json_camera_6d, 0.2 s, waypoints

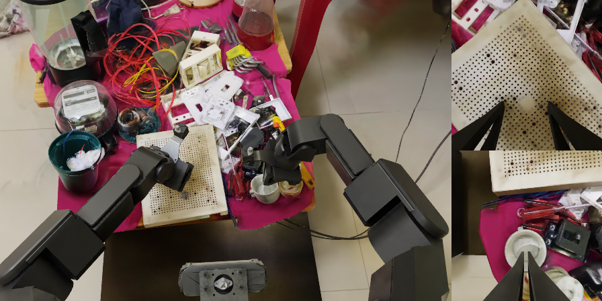R 97 70 1205, -37 55 75, -9 -82 56, 5. L -115 48 1241, 26 11 96, 86 43 -28, 59. Camera 1094, 0 -57 -83
{"right": {"position": [0.097, 0.070, 1.205], "rotation": [-0.925, -0.138, -0.354, -0.093, -0.820, 0.564], "gripper": 0.005}, "left": {"position": [-0.115, 0.048, 1.241], "rotation": [0.440, -0.898, -0.013, 0.860, 0.425, -0.282], "gripper": 0.059}}

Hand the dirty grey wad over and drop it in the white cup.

{"right": {"position": [0.097, 0.070, 1.205], "rotation": [-0.923, -0.144, -0.356, -0.090, -0.820, 0.566], "gripper": 0.006}, "left": {"position": [-0.125, 0.055, 1.239], "rotation": [0.451, -0.892, -0.016, 0.852, 0.436, -0.291], "gripper": 0.060}}
